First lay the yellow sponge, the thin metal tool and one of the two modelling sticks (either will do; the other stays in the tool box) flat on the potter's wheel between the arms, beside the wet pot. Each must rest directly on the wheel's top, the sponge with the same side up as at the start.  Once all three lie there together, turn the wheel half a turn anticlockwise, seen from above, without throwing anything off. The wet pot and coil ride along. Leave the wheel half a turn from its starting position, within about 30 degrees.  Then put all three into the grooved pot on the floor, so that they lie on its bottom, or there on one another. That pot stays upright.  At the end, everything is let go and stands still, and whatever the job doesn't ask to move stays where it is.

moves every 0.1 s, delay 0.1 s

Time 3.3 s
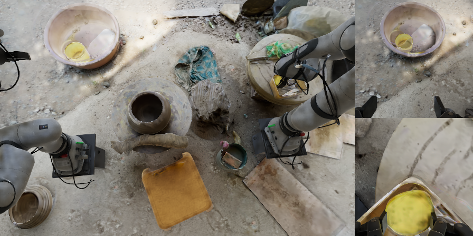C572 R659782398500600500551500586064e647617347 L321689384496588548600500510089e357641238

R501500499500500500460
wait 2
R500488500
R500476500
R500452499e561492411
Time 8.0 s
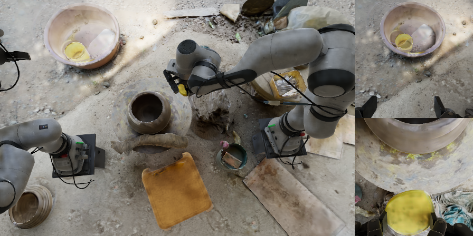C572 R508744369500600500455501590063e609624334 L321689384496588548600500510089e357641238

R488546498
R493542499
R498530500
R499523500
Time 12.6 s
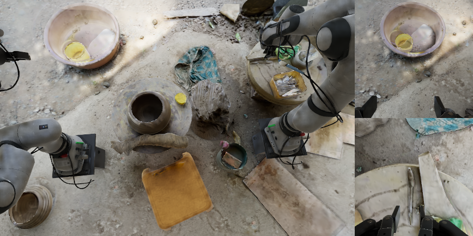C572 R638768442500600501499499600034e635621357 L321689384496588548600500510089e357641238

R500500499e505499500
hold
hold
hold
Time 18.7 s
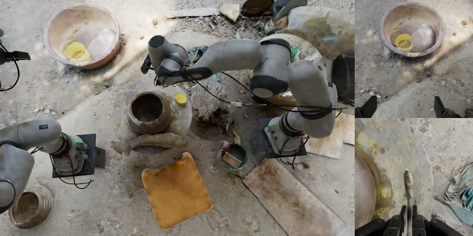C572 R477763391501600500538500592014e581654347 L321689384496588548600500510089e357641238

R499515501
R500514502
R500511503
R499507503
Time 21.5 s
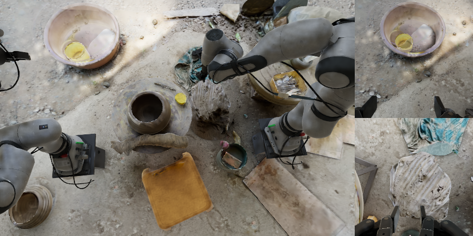C572 R543754392504600497593497537037e621619338 L321689384496588548600500510089e357641238

R571500508500523499500
R571500509500523499500
R571499511500523499505
R571499513500523499505
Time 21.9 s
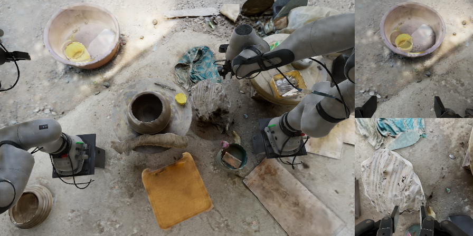C572 R574754395504600494600496501038e639614335 L321689384496588548600500510089e357641238

R571499510500523498505
R571500508500523498500
R572500503500523499500
R573501500500524499500e525502469
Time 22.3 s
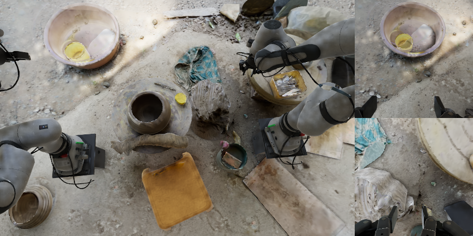C572 R603754399503600492594494466043e655614328 L321689384496588548600500510089e357641238

R573502495500524499500e520503465
R572502493500523499500
R571502489499523499500
R573502486499523499500
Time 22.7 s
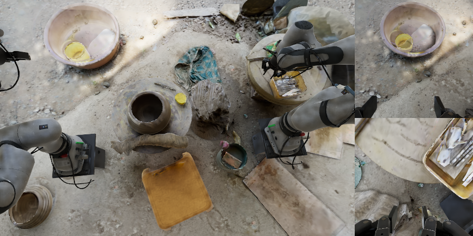C572 R633756397499599490575494434043e663615315 L321689384496588548600500510089e357641238

R572503486499523499500
R571504485499523499500
R568503486499521499500
R563503487499519498500
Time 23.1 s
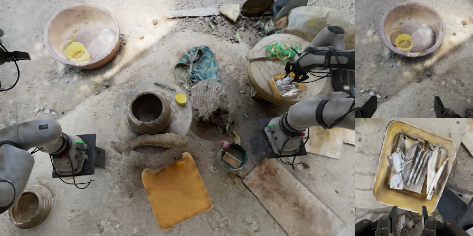C572 R663757390495599489547492412043e665617305 L321689384496588548600500510089e357641238

R539511493500511499500
R518520498499504499500
R502516502
R502505502
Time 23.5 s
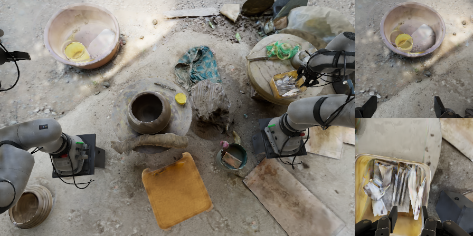C572 R676762387494599488534491406043e663616307 L321689384496588548600500510089e357641238

R503496502
R503498500
R502500500
R502500501
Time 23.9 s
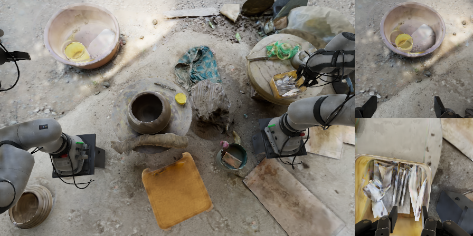C572 R676763387494599488534491406043e663616310 L321689384496588548600500510089e357641238

R502499501
hold
hold
hold
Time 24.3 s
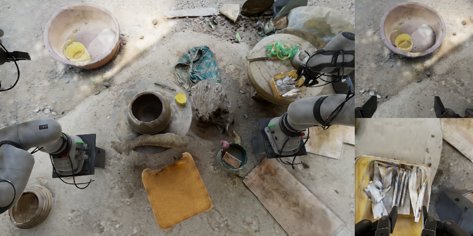C572 R676763388494599489534491406043e663616310 L321689384496588548600500510089e357641238

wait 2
R508509501501501497494
R516517501502502495494
R521527501502502494487
R521530502502502494491
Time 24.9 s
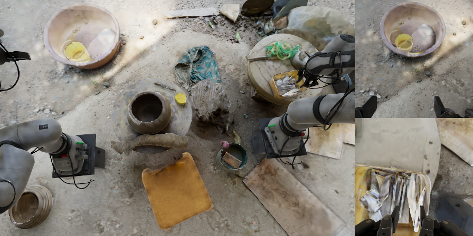C572 R681767388499599490532491406036e662615317 L321689384496588548600500510089e357641238

R514529503502501496494
R505527502
R499520502
R499514501
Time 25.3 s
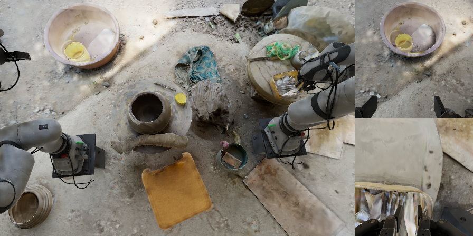C572 R686778388504600491530490405028e659615337 L321689384496588548600500510089e357641238

R500511501
R499510501
R500507501
R500502500
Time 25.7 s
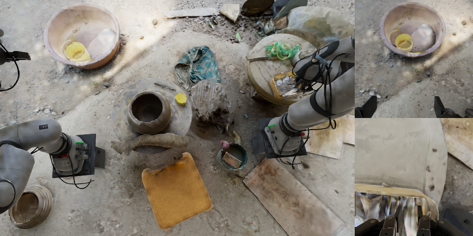C572 R685783388503600491530491405028e656617347 L321689384496588548600500510089e357641238

hold
hold
hold
R499501503505500502500
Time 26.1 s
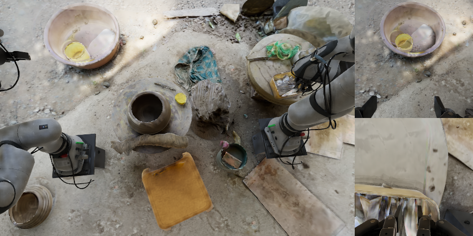C572 R685783388503600491530491405028e655617349 L321689384496588548600500510089e357641238

R498502506510500504500
R498502507507498503500
R496502509503496501500
R496501512501496500500
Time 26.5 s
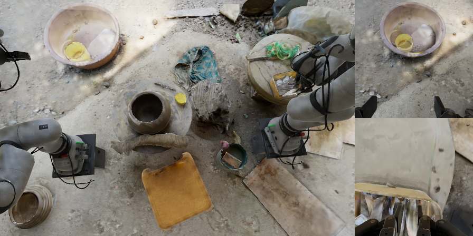C572 R685784390500600500532500405028e656618349 L321689384496588548600500510089e357641238

R497501510500496500500
R499500510500495500500
R497500512500495500500
R498490506
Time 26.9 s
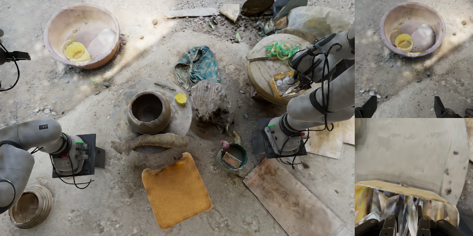C572 R683783395500600500538500408028e655618349 L321689384496588548600500510089e357641238

R499480501
R490472490497490504507
R481473482495479508507
R480480483495478508510
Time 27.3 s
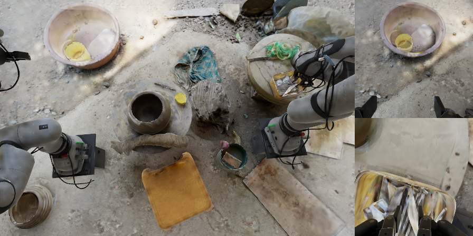C572 R680776394497600497550499413033e657615337 L321689384496588548600500510089e357641238

R482486486495480507505
R490495490497489504500
R497499498499497502500
hold
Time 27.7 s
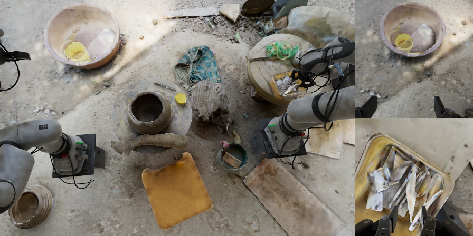C572 R674771389490599490568500426041e659614325 L321689384496588548600500510089e357641238

hold
hold
hold
hold
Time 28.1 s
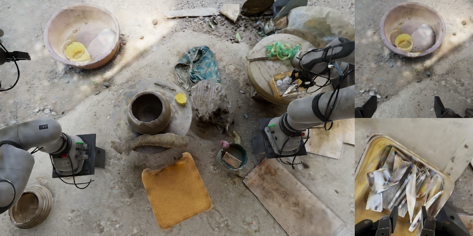C572 R674771389490599490568500426041e659614325 L321689384496588548600500510089e357641238

hold
hold
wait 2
R501509501501500499494
R502519502502499498494
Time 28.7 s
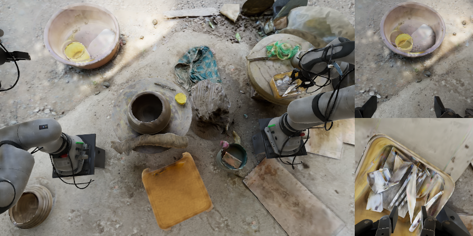C572 R675771389490599491568500426039e659614327 L321689384496588548600500510089e357641238

R501525501
R500523501
R499514502
R500510501
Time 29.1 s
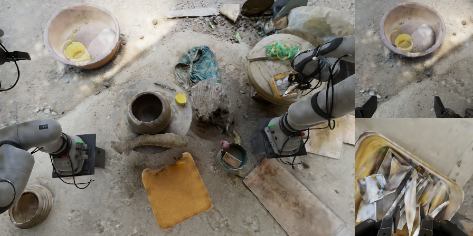C572 R675780389492599492568500427034e656615341 L321689384496588548600500510089e357641238

R499507500
R499508500
R499505501500500500465
R499502501500500500465
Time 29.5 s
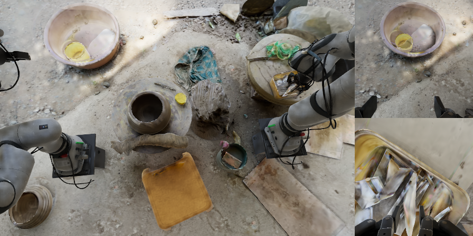C572 R675783389492599492568500427033e653617347 L321689384496588548600500510089e357641238

R499499501500500501469
R499500499500500501478
R499500499500500500481
R499500499500500500481
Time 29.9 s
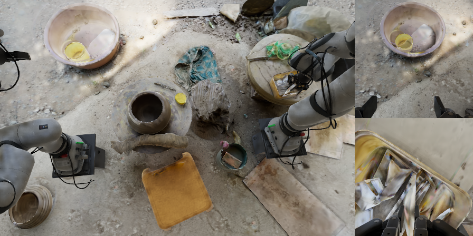C572 R675784390491599492569500427020e653617349 L321689384496588548600500510089e357641238

R499500499500500500481
hold
hold
R500487500
R500475500
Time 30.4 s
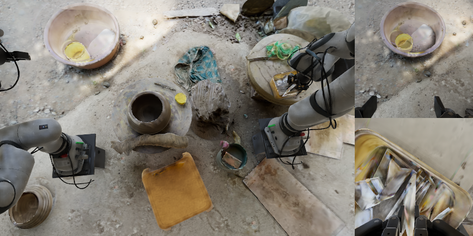C572 R675783390492599492569500427020e654617345 L321689384496588548600500510089e357641238

R499452500
R500438498
R487435502499499499490e506507399
R468440505499498499490
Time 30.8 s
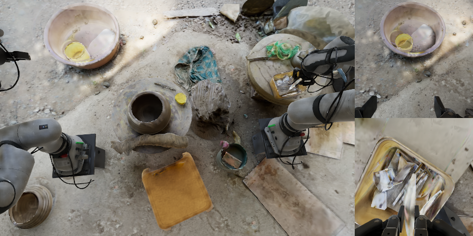C572 R674764390490599493569501427020e661615317 L321689384496588548600500510089e357641238

R442470511498495499490
R433489515499494499490
R428500516499494500490
R430499517500495500490
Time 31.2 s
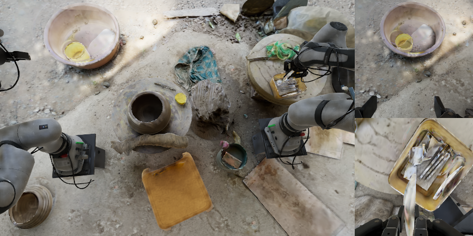C572 R651752394492599491574500433019e662617302 L321689384496588548600500510089e357641238

R431497511500495501490
R429498506500494500490
R429498494500493500490
R430497487500494500490
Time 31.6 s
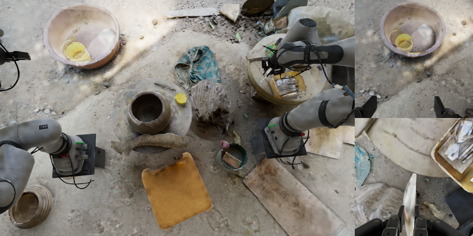C572 R621751397493599491580500441019e660615312 L321689384496588548600500510089e357641238

R435497474500494500490
R438498466500494500490
R443498457500494500490
R447498452500494501490
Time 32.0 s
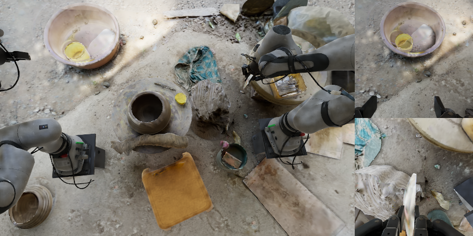C572 R595750385494599490586500449019e658614315 L321689384496588548600500510089e357641238

R448498451500494501490
R447498452500495500490e487499500
R442498457500495500490e476497507
R439498460499494500490
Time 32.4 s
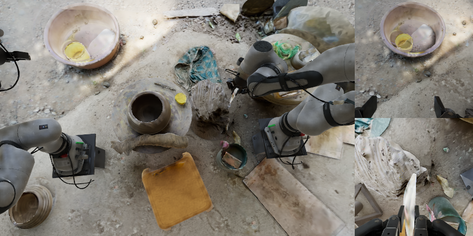C572 R573749364495599490590500457019e655614315 L321689384496588548600500510089e357641238

R436498465499494500490
R435498468499494500490
R431498473500494500490
R431498477500494500490
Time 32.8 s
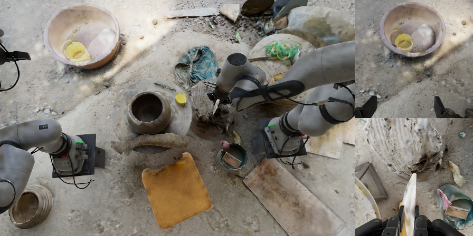C572 R547748349496599488594500466019e640614322 L321689384496588548600500510089e357641238

R431498481500495499490
R431498480500495499490
R436504482500494499490
R442510484500494499490
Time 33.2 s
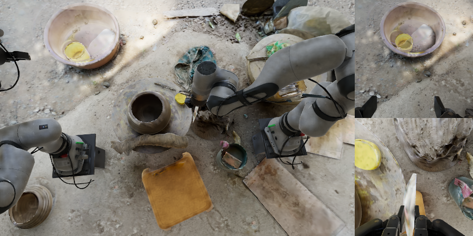C572 R519748339497599488597500475019e621618330 L321689384496588548600500510089e357641238

R465529492
R483541498
R498542501
R498533502
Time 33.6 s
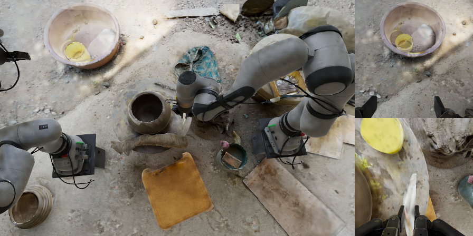C572 R507760336498599487598499479019e606626337 L321689384496588548600500510089e357641238

R498522501
R499521501
R499516501
R498511501
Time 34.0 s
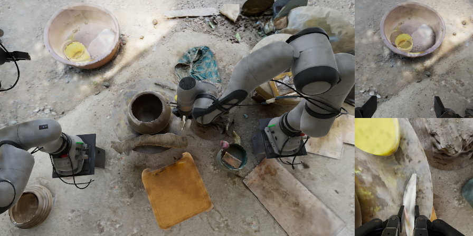C572 R507770336498599487598499479019e600630339 L321689384496588548600500510089e357641238

R498504501501500501515
R499502501501500501515
R500501501501500500515
R500501501500501500507
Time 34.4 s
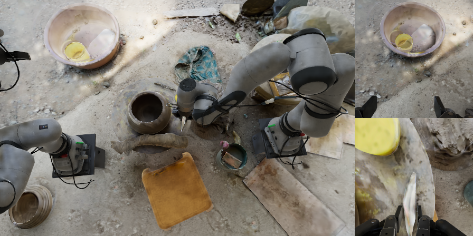C572 R506772336497599488598500479031e599631339 L321689384496588548600500510089e357641238

hold
hold
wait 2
R499488500 L508502498
R500476500 L517504495499501500500
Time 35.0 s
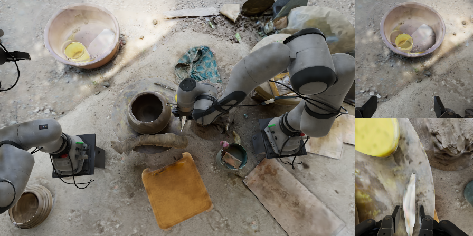C572 R506772336497599488597500478035e600630339 L321689384496588548600500510089e356641237

R502453500 L536508490497502500493
R504441500 L547510487497502500493
R521443513501499499500 L560513484496502500489
R537452524 L565515481496503500495
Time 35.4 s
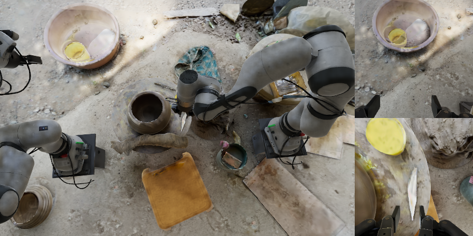C572 R507752337497599489598501478035e610623335 L336692380497590544600500506081e355646233

R553474536501500499500 L569516480495503500489
R558487538501500500500 L569516481495503500494
R560496539502500499500 L569516482495503501487
R559495540502500500500 L569515482495503501493
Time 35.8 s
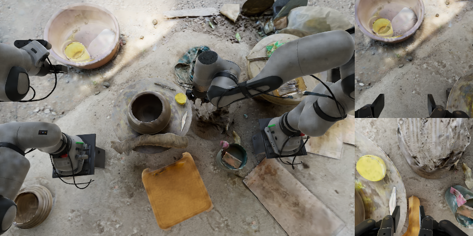C572 R528742352498600491598500478035e628616328 L364699372498592538600501501070e349651229

R558492540502500500500 L569515482495503500488
R560492539502500500500 L568515482495503500494
R560493539502500499500 L568515483495503500489
R559493540503500499500 L570515483495502500493
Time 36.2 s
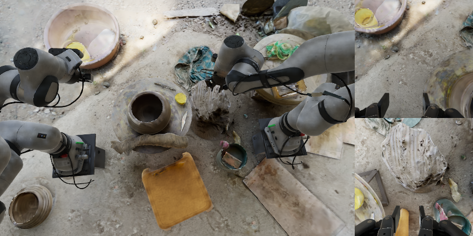C572 R549739367498600493598500478035e642613322 L389704365499595532600502496057e345646232

R559493541 L570516483495502500489e518475524
R559493540502500499500 L569516483495503501494
R560493540502499499500 L569515483495503501489
R559493540503499499500 L569515484495503500494
